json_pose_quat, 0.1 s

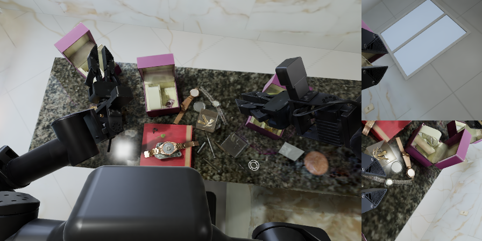R 375 -200 145, 42 51 -75, 70 -71 -10, 21. L 495 234 157, 96 27 9, 27 -75 -61, 21. Camera 113 -52 761, 29 4 -96, 9 -100 -1
{"right": {"position": [0.375, -0.200, 0.145], "rotation": [0.174, -0.872, -0.338, -0.307], "gripper": 0.021}, "left": {"position": [0.495, 0.234, 0.157], "rotation": [0.332, -0.663, 0.126, -0.659], "gripper": 0.021}}

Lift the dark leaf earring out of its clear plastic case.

{"right": {"position": [0.360, -0.184, 0.119], "rotation": [0.165, -0.900, -0.320, -0.245]}, "left": {"gripper": 0.022}}
